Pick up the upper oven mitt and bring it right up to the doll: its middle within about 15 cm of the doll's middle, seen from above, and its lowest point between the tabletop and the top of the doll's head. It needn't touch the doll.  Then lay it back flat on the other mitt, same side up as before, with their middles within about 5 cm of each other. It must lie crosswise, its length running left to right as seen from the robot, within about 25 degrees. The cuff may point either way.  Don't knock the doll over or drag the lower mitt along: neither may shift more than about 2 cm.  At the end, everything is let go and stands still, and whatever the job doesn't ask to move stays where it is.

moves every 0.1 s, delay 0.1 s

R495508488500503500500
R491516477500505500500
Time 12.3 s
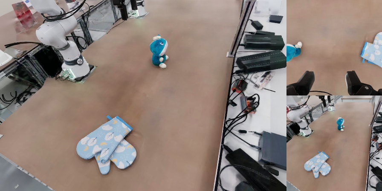C549 R481568412503600499459501409058e376519469

R490518474500506500500
R489522468499508499500
R488524465499509499500
R486526462498510499500
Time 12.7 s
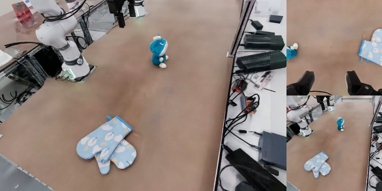C549 R478573406503600500454501411058e376519468

R489520471498508499500
R489521470498510499500
R489522468498512499500
R487525463498514499500
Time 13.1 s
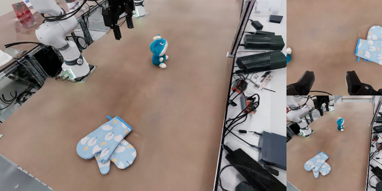C549 R474581396503600499446501416058e375519467

R489520469498511500500
R488521468498512500500
R488522466497513500500
R486525462497515500500
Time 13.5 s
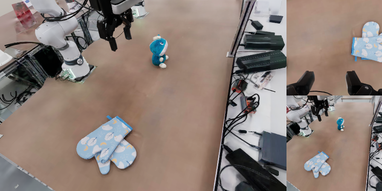C549 R471587387504600499436501423058e376520465

R488520469497512500500
R488522468497513500500
R488522466497515500500
R486525462497517500500
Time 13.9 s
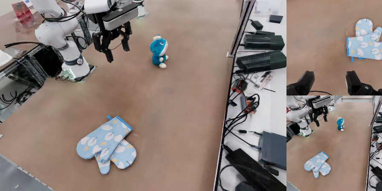C549 R467594378503600497427501432058e377520463

R488520469497513500500
R487522468497514500500
R487523466497515500500
R486526462497517500500
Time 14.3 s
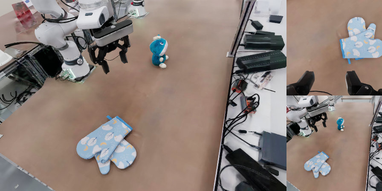C549 R464600370503600496419500441058e379521460

R488520470498513500500
R488521468498514500500
R488522467498515500500
R487525463497517500500
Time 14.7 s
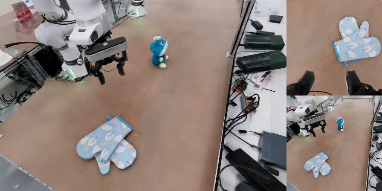C549 R459608361503600495411500455058e381523456

R491520470498513500500
R491522469498514500500
R491523467498515500500
R489525462498517499500
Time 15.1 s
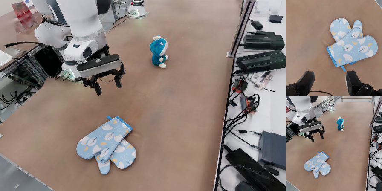C549 R456615353501600493405499468058e384524452

R492519468498513499500
R492520466498513499500
R494522465498514499500
R493525461499516499500
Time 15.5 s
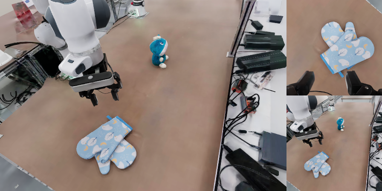C549 R451622344500600492402498480058e387527448

R496520468499513499500
R496522466499513498500
R496524465499513498500
R494527462499515498500
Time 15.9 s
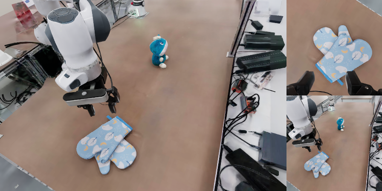C549 R448629337499600491400498491058e389530443

R496521468499512498500
R496524467499511498500
R497526466499511498500
R495529463499512498500
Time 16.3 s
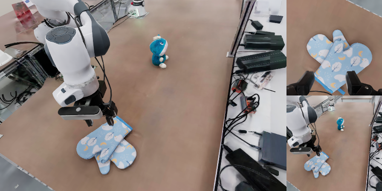C549 R445637328498600491400498503058e393535437

R497523468499509498500
R497526468499508498500
R498527469499507498500
R498527470499507498500
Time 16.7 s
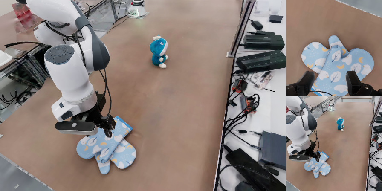C549 R442646321497600491401498511058e396540431

R498524473499506498500
R500521478499504498500
R502517482499503499500
R503514485
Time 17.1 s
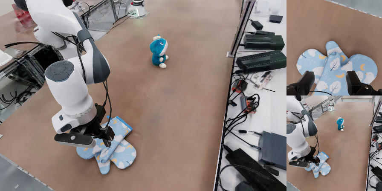C549 R440653316497600491401498514058e397544427

R504512487
R504510488
R503509489
R503509489
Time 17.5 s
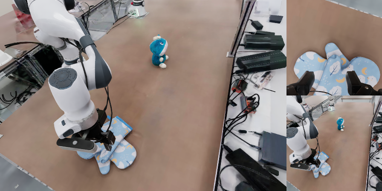C549 R440657314496599490401498515058e398547425

R502509489
R503507490
R503505491
R504502492
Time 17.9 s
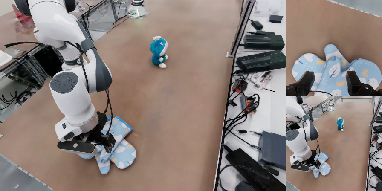C549 R439659314496599490401498515058e399548424

R504500493
R504499493
R504499493
R503500494
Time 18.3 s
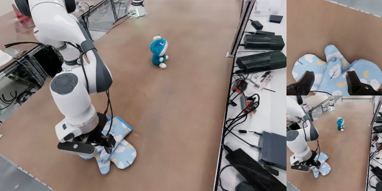C549 R440659313497599490401499516058e399549424

R502501496
R501501498
hold
hold
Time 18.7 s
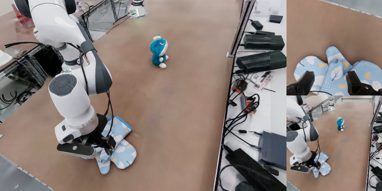C549 R440660312498599490401500517058e399549423

hold
hold
R495511494
R491522487
R489535483500499499500
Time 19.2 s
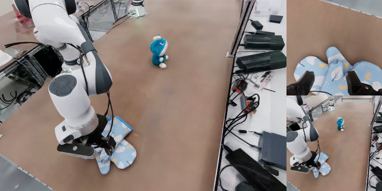C549 R440661311498599490401500516058e399551422

R489544481
R493536486
R499533490500498500500
R503530494
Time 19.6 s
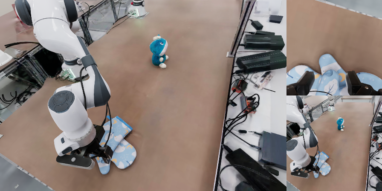C549 R435673306498599490401499515058e400557418

R506527497
R505526499
R505521502
R505515504
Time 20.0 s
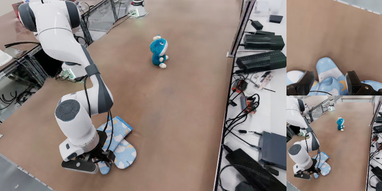C549 R435681306497599490401499514058e401561416

R506508509
R506503513
R505500514
R504499516
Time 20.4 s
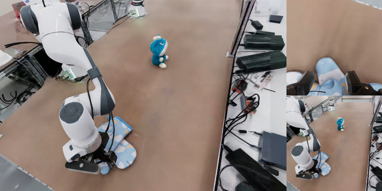C549 R437684306498599489401499514058e402562415

R504498518
R504497520
R504495520
R503494521
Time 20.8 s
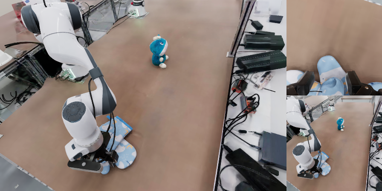C549 R438685308498599489401500513058e402562416

R503494522
R502495521
R501495519
R500495517
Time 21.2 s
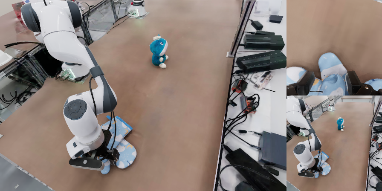C549 R439684309498599489401500512058e402561417

R500496515
R500496515
R500496513
R499497511
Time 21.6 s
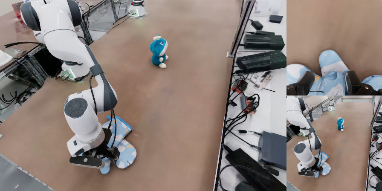C549 R439683311499599489401500513058e402559418

R498499507
R497501503
R498502499
R499502498
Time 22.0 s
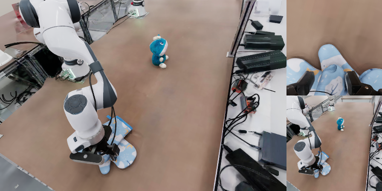C549 R439683314499599490401500514058e402557419

R500502497
R500501497
R500501497
R500501497
R500501497
R500501497
R500501497
R500501497
R500501497
R500501497
R500501497
R500502498
R500502498
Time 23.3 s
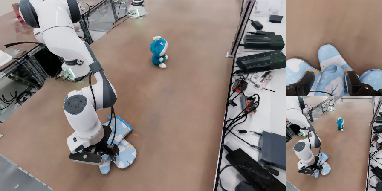C549 R439683313499599490401500514058e402557419

hold
hold
hold
hold
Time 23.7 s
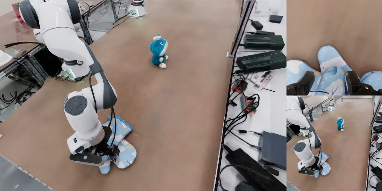C549 R439683313498599489401500514058e402558418

hold
R500499501501500500460
R500499501501500500460
R500500502501500500460
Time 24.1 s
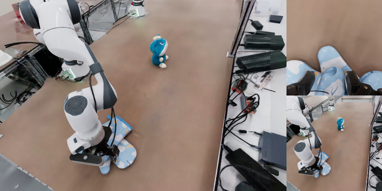C549 R439683313499599489401500514049e402558418

R500501502501500500460
R500501502501500500460
R500502502500500500460
R501493504500500500460
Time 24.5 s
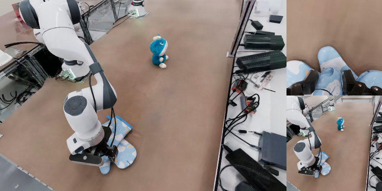C549 R439683312498599490401500514044e402558418

R503483506
R508471516
R514460526
R518456537501501500490
R518458546502501501490
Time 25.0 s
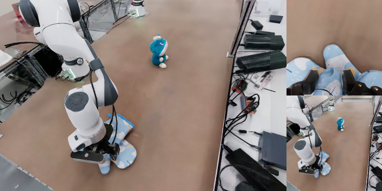C549 R444677315499599489401501514044e402555421

R515463551503502501490
R505473541502502501490
R503477541503502502490
R503479542503503502490
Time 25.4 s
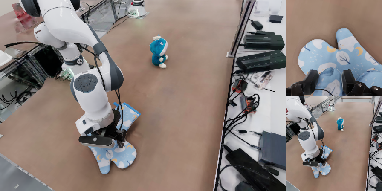C549 R451669326500600492401501515044e403548428

R507478546503503502490
R504481538502503502490
R506481541503503502490
R506481542503504502490
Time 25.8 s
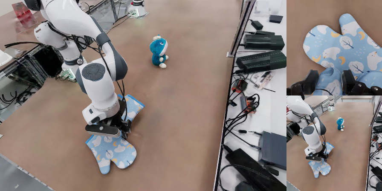C549 R456665335498600495402499517044e403544432

R508480546504504502490
R505483538503503502490
R506483540503503502490
R507484541504504502490
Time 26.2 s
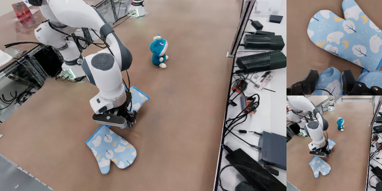C549 R461662344497600498402498520044e403541436

R509484546504504502490
R506485538503504501490
R508485540504504501490
R509486543504504501490
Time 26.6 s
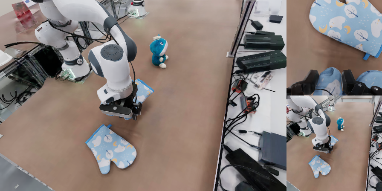C549 R467659355495600502403495523044e404539440

R512485547505505501490
R509487540504504500490
R511487542505504500490
R511488544505504500490
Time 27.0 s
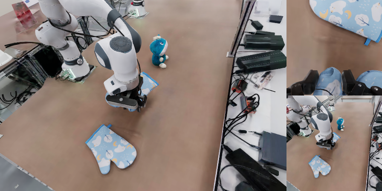C549 R472657364494600505404493526044e405538443

R514488549506505500490
R511489541505504500490
R513489543506505499490
R514489545507505499490
